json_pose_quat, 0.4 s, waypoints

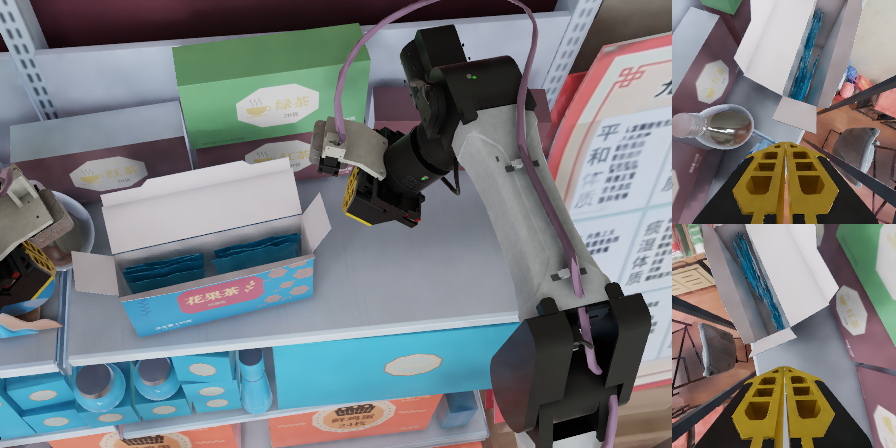R 438 -111 161, 9 55 -83, 97 -23 -5, 0. L 395 226 161, 24 -51 -82, -89 -45 2, 0. Camera 15 -4 856, 50 -11 -86, -14 -99 4
{"right": {"position": [0.438, -0.111, 0.161], "rotation": [0.198, -0.754, -0.589, -0.212], "gripper": 0.000}, "left": {"position": [0.395, 0.226, 0.161], "rotation": [0.164, 0.815, -0.496, 0.249], "gripper": 0.000}}

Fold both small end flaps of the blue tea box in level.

{"right": {"position": [0.431, -0.075, 0.154], "rotation": [0.188, -0.746, -0.596, -0.229]}, "left": {"position": [0.400, 0.179, 0.151], "rotation": [0.156, 0.819, -0.492, 0.252]}}
